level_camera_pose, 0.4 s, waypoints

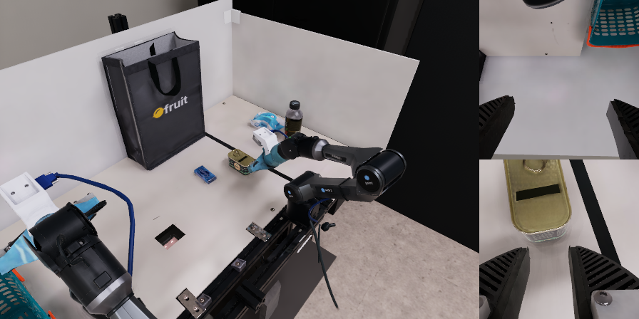R 63 742 812, -39 77 50, 79 0 61, 31. L -349 483 352, -56 65 51, -66 1 -75, 96. Camera 804, 0 66 75, 100 0 0
R516685453461577550579500561031 L413621338444565551434501425096

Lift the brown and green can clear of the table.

R513692455459575551578501562030
